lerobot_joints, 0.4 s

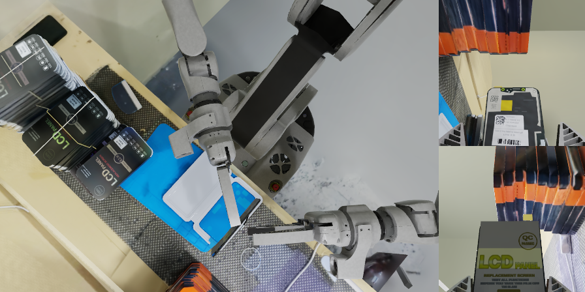R joints -25 -39 -108 -90 157 8 35, 338 132 137, 58 82 0, 0 0 -100, 66. L joints 81 18 -25 -74 -90 72 -16, 335 192 135, 71 -70 0, 0 0 100, 83. Base. Camera 318 76 702, -13 -11 -99, -66 75 0
{"right_j1.pos": -24.8, "right_j2.pos": -38.7, "right_j3.pos": -108.0, "right_j4.pos": -89.8, "right_j5.pos": 156.7, "right_j6.pos": 7.8, "right_j7.pos": 35.3, "right_grip.pos": 55, "left_j1.pos": 80.9, "left_j2.pos": 17.8, "left_j3.pos": -24.7, "left_j4.pos": -74.3, "left_j5.pos": -89.7, "left_j6.pos": 71.9, "left_j7.pos": -15.9, "left_grip.pos": 69, "forward.pos": 0.0, "left.pos": 0.0, "turn_left.pos": 0.0}

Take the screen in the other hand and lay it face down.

{"right_j1.pos": -24.8, "right_j2.pos": -38.7, "right_j3.pos": -108.0, "right_j4.pos": -89.8, "right_j5.pos": 156.7, "right_j6.pos": 7.8, "right_j7.pos": 35.3, "right_grip.pos": 50, "left_j1.pos": 79.8, "left_j2.pos": 19.5, "left_j3.pos": -18.5, "left_j4.pos": -73.6, "left_j5.pos": -94.2, "left_j6.pos": 67.0, "left_j7.pos": -14.4, "left_grip.pos": 70, "forward.pos": 0.0, "left.pos": 0.0, "turn_left.pos": 0.0}
